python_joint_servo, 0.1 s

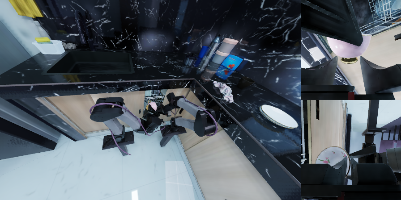R joints 5 51 27 -55 -48 99, 125 -68 -253, 6 75 -66, -100 2 -6, 9. L joints -97 81 21 34 -75 88, 147 -15 -214, 93 -34 -12, 4 41 -91, 56. Camera -260 122 335, 65 -23 -72, -22 -97 11
right.servo_j([0.081, 0.897, 0.466, -0.958, -0.837, 1.732])
right.gripper.move(0.009)
left.servo_j([-1.687, 1.411, 0.358, 0.601, -1.304, 1.542])
left.gripper.move(0.056)

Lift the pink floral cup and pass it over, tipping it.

right.servo_j([0.081, 0.897, 0.466, -0.959, -0.837, 1.730])
right.gripper.move(0.000)
left.servo_j([-1.687, 1.418, 0.353, 0.611, -1.303, 1.550])
left.gripper.move(0.057)
